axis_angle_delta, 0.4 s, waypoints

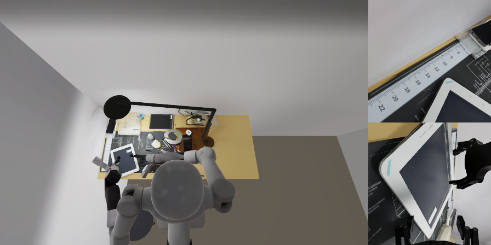R 266 355 50, 13 89 -44, 6 43 90, 69. L 231 510 37, 48 35 -81, 78 -60 20, 69. Camera 79 -25 1312, 35 -2 -94, -2 -100 1

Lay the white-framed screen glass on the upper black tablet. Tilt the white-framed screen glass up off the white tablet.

right position: -0.9 0.4 0.2; rotation: 0.35 0.50 0.79 1.1
left position: 0.6 -1.0 1.5; rotation: -0.76 0.20 -0.62 7.0
